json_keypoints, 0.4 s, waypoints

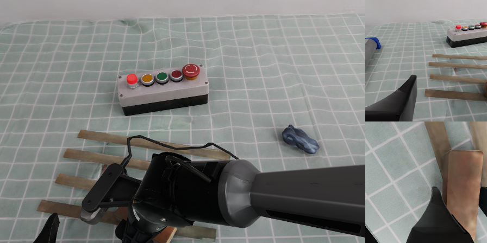R 199 109 25, 16 27 -95, 85 -53 0, 49. L 166 264 135, 94 -6 -34, -9 -100 -5, 100. Camera 30 31 517, 60 2 -80, -2 -100 -3
{"right": {"points": [179.5, 76.7, 138.8, 170.0, 127.6, 25.2, 228.4, 91.1, 24.9]}, "left": {"points": [53.0, 271.6, 175.1, 160.7, 204.2, 131.9, 170.9, 323.4, 137.7]}}

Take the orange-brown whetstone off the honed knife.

{"right": {"points": [179.3, 76.0, 138.6, 178.7, 122.1, 25.2, 219.7, 96.7, 24.9]}}
